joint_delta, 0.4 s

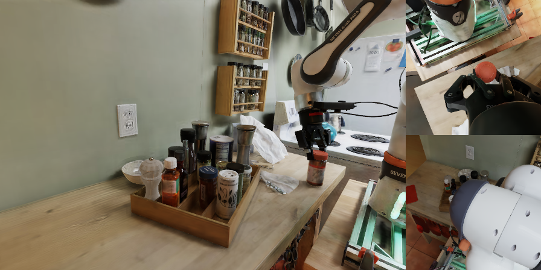R joints -2 -25 -6 -170 6 126 14, 220 0 103, -33 17 -93, 43 90 1, 56. Camera 59 753 327, 66 -71 -24, -73 -69 3

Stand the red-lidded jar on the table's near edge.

R495512502514493495499460
